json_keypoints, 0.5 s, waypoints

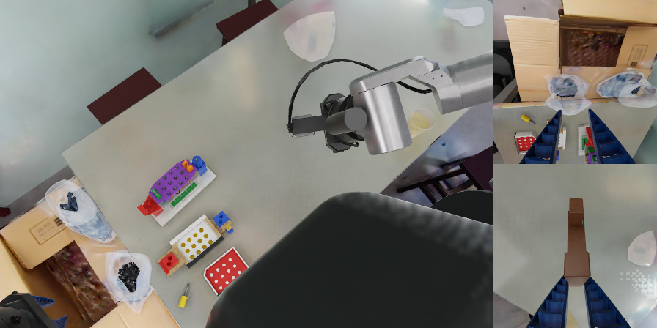R 296 -385 196, 33 -20 -92, 80 -47 39, 18. L 350 311 190, 15 -5 -99, 99 9 14, 35. Camera 142 -1 886, 28 -23 -93, -64 -76 0
{"right": {"points": [256.4, -360.7, 307.1, 281.1, -376.2, 189.1, 311.1, -393.8, 203.8]}, "left": {"points": [332.4, 316.8, 309.0, 377.2, 313.8, 194.4, 323.1, 308.7, 186.5]}}

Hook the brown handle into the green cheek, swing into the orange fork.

{"right": {"points": [333.0, -235.6, 317.6, 358.0, -232.6, 199.7, 361.9, -255.4, 202.3]}, "left": {"points": [332.4, 316.8, 309.0, 376.9, 313.9, 194.3, 323.4, 308.8, 186.6]}}
